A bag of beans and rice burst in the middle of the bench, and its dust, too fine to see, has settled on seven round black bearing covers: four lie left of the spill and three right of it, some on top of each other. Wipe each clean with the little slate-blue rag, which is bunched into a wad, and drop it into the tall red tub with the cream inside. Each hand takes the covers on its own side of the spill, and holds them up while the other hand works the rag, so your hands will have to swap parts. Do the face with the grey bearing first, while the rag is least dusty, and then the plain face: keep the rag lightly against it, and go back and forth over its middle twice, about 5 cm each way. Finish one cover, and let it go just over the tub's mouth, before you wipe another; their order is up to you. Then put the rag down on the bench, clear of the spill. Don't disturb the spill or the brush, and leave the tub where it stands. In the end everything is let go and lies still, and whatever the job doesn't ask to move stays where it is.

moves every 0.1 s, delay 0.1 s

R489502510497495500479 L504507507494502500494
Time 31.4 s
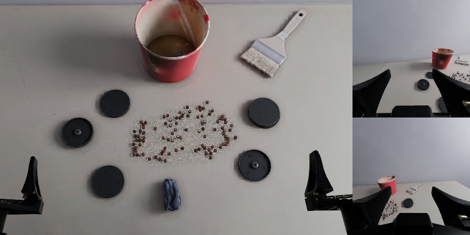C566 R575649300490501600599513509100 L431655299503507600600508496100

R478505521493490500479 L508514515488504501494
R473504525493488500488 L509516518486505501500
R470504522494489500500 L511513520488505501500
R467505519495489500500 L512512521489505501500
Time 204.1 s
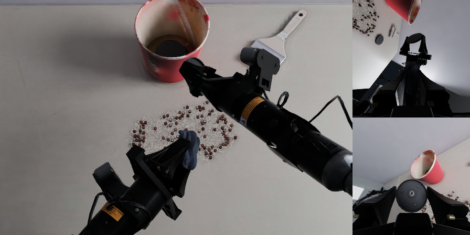C566 R514654344441537572567573517074 L509643300561510579468413536025

R496502531504501490490 L484513506498496503490
R494503535505501488490 L484512506498496503490
R493503538506500487490 L484512506498496503490
R492505540507499484490 L484512507498496503490
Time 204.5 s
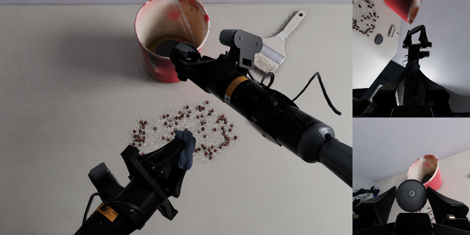C566 R511657353445541573574564521074 L508643300561509579467413536025

R492505542508498482490 L484513507497496504490
R496502532506499486490 L485514506497496504490
R496501530506498485490 L485514506497496504490
R496501530506497484490 L485515507497496504490
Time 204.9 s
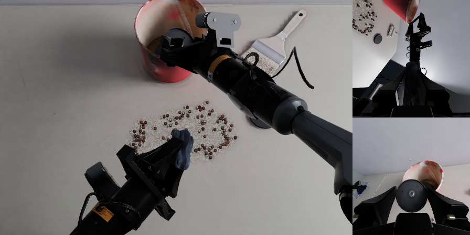C566 R506661365450546573584545529074 L507641299562508578467413536025

R499499524505498487490 L485516508497496504490
R500499522505497486490 L486516508496495504490
R500499521506496485490 L486515508497495504490
R501497520505496487490 L487515508497496504490
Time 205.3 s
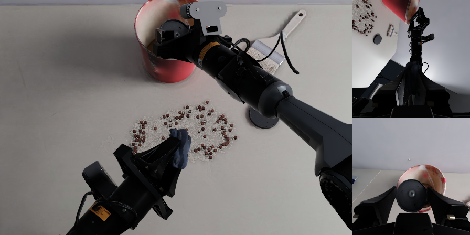C566 R504663371453549573588532535074 L506641300562508578467413535025

R501497517505495487490 L487514508496496503490
R502496515504495488490 L487515508496496504490
R502496514503495489490 L488515507497496504490
R503495511502497492490 L488515507497496504490
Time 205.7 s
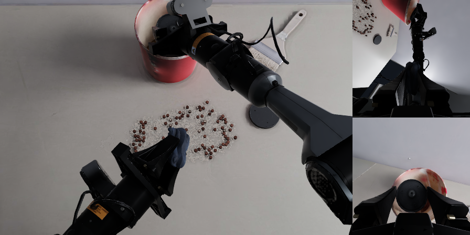C566 R502665376456553572589515543074 L506640300562509578467413536025

R504496511502497493490 L488514507497495503490
R505496511502497493490 L488514507497495503490
R505496512503497493490 L488514508496496503490
R506496512502498493490 L487514508496495503490
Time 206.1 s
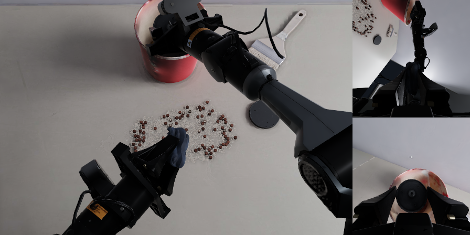C566 R501667378456556570586504551074 L506640300562509578467412535025

R507494510501500496522 L488514508496496503490
R508493508501501499522 L489515507497496503490
R509492506501501500518 L489515507497496503490
R509493506 L490515507497496503490
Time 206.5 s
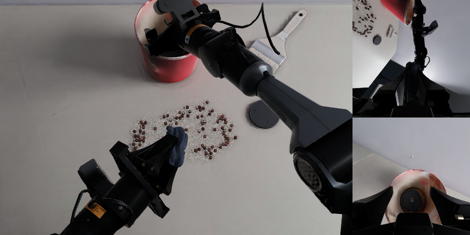C566 R500667379457557570585500553093 L505639300562509578467413536025

R509493506 L490515507497496503490
R509493505500503502500 L491513506497496503490
R507494504 L493510504497497502490
R505495502 L496507502
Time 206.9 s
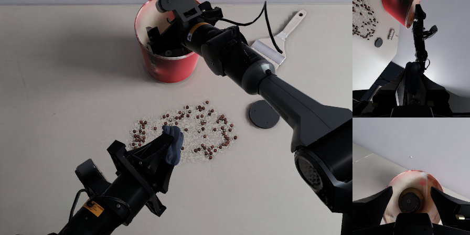C566 R502666380457557570585499552094 L503642301559511580468413536025

R502496500 L499504501
R501496500
R500496500
R500496500
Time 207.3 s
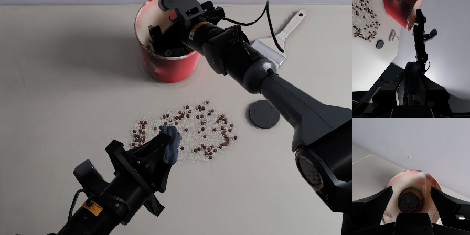C566 R502666381458557571586500551094 L502643302558512580468413537025

R500497500
hold
hold
hold
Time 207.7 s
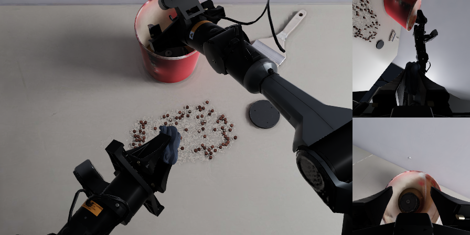C566 R502665381458557571586500551094 L503643302558513580468413537025

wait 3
R512502491498502500500
R525504483496504500500
R535507477495505501500 L501499500
R528508482496504501500
R527509482497504501500
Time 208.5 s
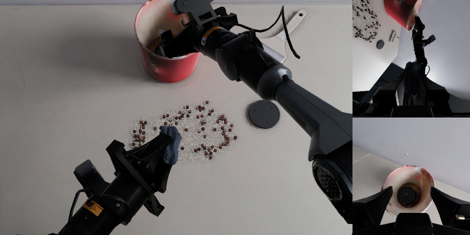C566 R510665375460559570588502548094 L503643302558513580468413537025

R528510480497505501500 L502499500
R533511476497506501500 L502499500
R525509482497505502500 L502499500
R525514484498504501500 L502499500
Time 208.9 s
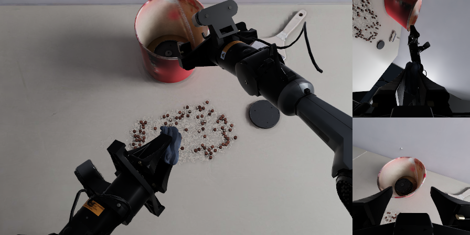C566 R520667368464562570591505542094 L503643302558513580468413537025

R526520484498504500500
R531526482497504499500
R523521486498503499500 L501499500
R523522486498503499500
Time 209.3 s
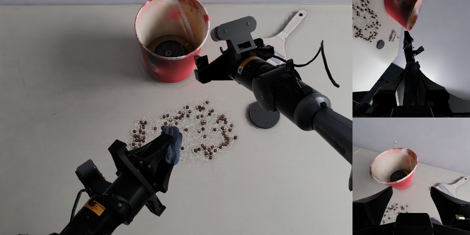C566 R530674362468565569593506537094 L503643302558513580469413537025

R525524486499504498500 L501500500
R530528484498504498500 L502500500
R522521488499503498500
R522520488499503498500
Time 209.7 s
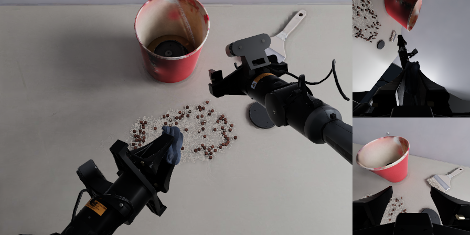C566 R537680358472567569594505534094 L504644302558513580469413537025

R525522487499504498500 L501499500
R528525486499504498500
R529527485498504498500 L501499500
R527525485499504498500 L502499500
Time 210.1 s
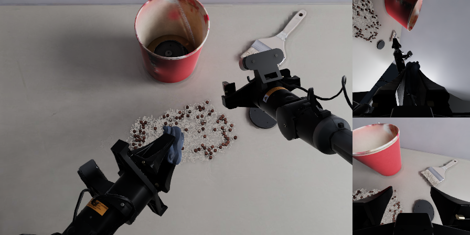C566 R545686354476568569595503530094 L504644302558513580469413537025

R523523487499504498500 L502499500
R516517490500502498500
R513515492499502498500
R512515492
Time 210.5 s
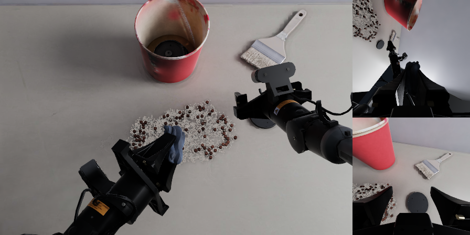C566 R552691350480569570597502526094 L504643302558513581468413537025

R512516491 L501500500
R511516491498502499500 L501500500
R508515492 L501500500
R507515492498501499500
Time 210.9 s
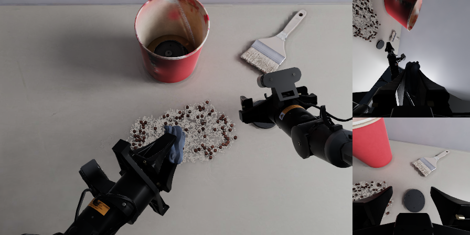C566 R555693349481569570597501525094 L505644302558513581468413537025

R508516492497501498500 L501500499
R508516492497502498500
R507515493497501498500
R505513494
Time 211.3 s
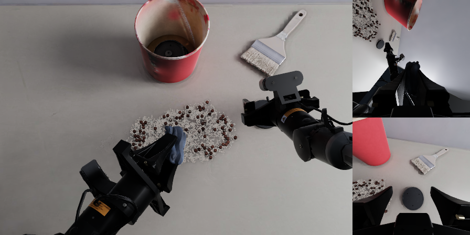C566 R556695348483570570597500524094 L505644302558513580468413537025

R504512495
R503511495
R503511495
R502511495
R502510495
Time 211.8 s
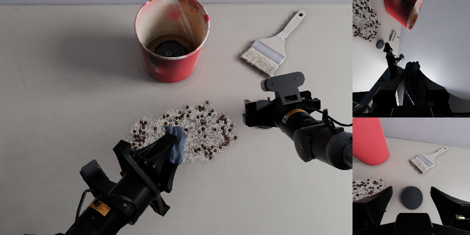C566 R557696347483570569597500523094 L505644302558513580468413537025

R501508496
R501505497
R500502499
hold
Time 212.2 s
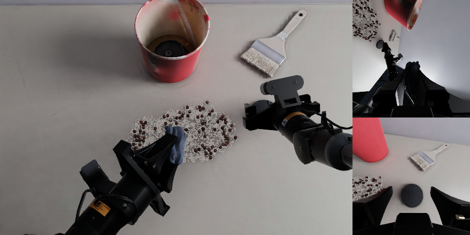C566 R557698346484571568597500523094 L505644302558513580468413537025

hold
hold
R500514501
R500527502
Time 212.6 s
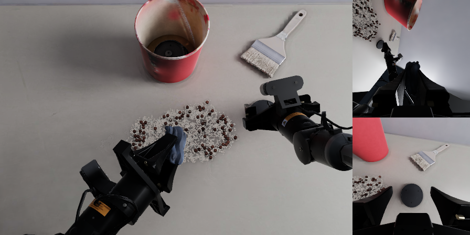C566 R557698346484571568597500523094 L505644302558513580468413537025

R500532501
R501529501
R501519501
R500511501
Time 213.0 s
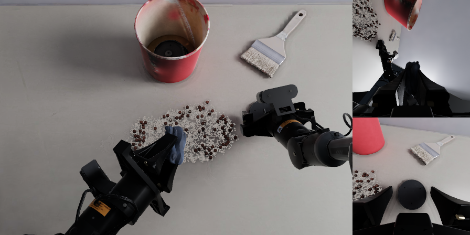C566 R558709346484572568597500523094 L505644302558513580468413537025

R500505501
hold
hold
hold
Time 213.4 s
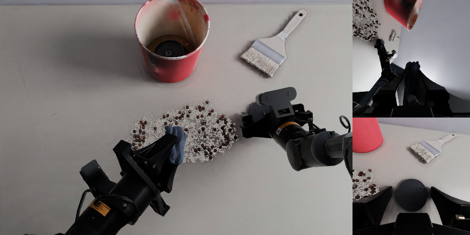C566 R558710347484571568597500523094 L505644302558513580468413537025

hold
hold
R500500499500500501460
R500500500500500501460
R500501499500500500460
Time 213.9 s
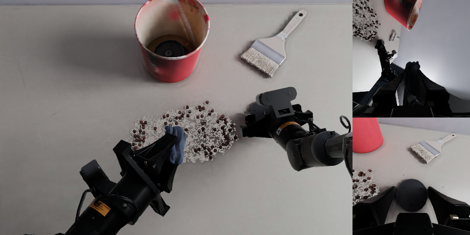C566 R558710347484571569597500523077 L505644302558513580468413537025

R500500499500500500460
R499500500500500500460
R499501500500501500460
R500493499 L501499501
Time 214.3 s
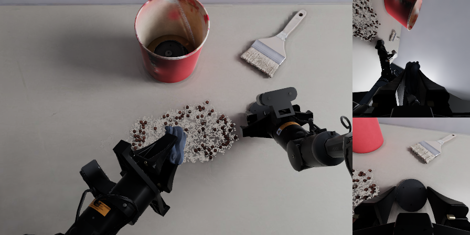C566 R558710347484571569597500523074 L505644302558513580468413537025

R499485499 L503499501
R500472499 L504498501500500499490
R499459500 L505498501
R499466501 L503499501
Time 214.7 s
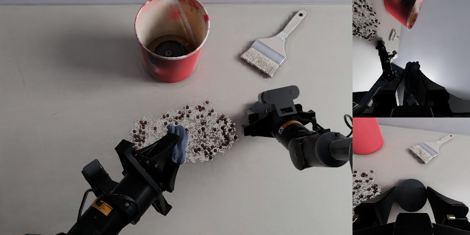C566 R558705345485572567598500522074 L506643302558513580468413537025

R495464499503501504490 L504499501
R490459496504502508490 L504499501
R491465497504502508490 L504498501
R487466491504503511490 L504498501
